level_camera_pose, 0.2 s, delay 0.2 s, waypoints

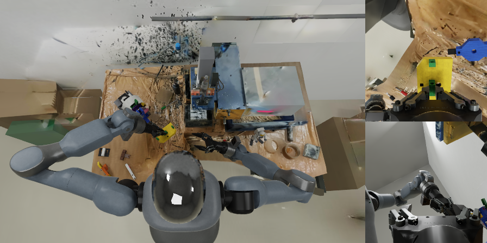R 45 1025 292, -88 -47 11, -12 44 89, 81. L -111 1072 346, 54 84 9, -52 24 82, 12. Camera 1283, -1 93 36, 100 1 0
R511756323412453511488544589081 L472768337554584509448524582012

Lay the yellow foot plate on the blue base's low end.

L468771340545588512443518580000
